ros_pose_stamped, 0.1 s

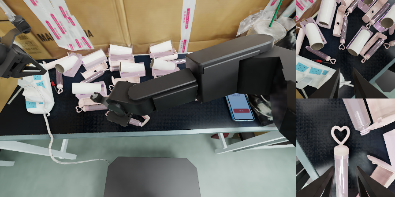R 396 121 17, 5 14 -99, 95 -32 1, 38. L 479 356 181, 33 -27 -90, -64 -77 0, 22. Base. Camera 217 24 484, 48 1 -88, 2 -100 0
right_pose: {position: {x: 0.3957, y: 0.1208, z: 0.0174}, orientation: {x: -0.809, y: -0.583, z: -0.062, w: 0.040}}
right_gripper: {position: 0.0379}
left_pose: {position: {x: 0.4793, y: 0.3563, z: 0.1814}, orientation: {x: 0.918, y: -0.330, z: 0.207, w: 0.074}}
left_gripper: {position: 0.0216}
base: {forward: 0.0000, left: 0.0000, turn_left: 0.000}

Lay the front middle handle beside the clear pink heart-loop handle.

right_pose: {position: {x: 0.3958, y: 0.1208, z: 0.0166}, orientation: {x: -0.809, y: -0.583, z: -0.061, w: 0.039}}
right_gripper: {position: 0.0386}
left_pose: {position: {x: 0.4793, y: 0.3563, z: 0.1813}, orientation: {x: 0.918, y: -0.330, z: 0.208, w: 0.075}}
left_gripper: {position: 0.0205}
base: {forward: -0.0001, left: 0.0001, turn_left: 0.000}
